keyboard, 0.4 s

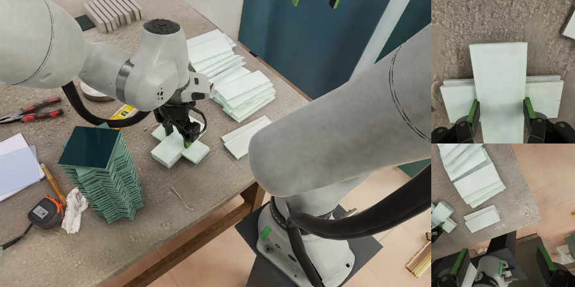R 227 388 684, -14 99 -7, 97 15 17, 91. L -98 680 521, 0 100 -1, 80 0 -60, 62. Camera 710, 0 80 59, 100 -1 0

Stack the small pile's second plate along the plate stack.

L> w1 z21
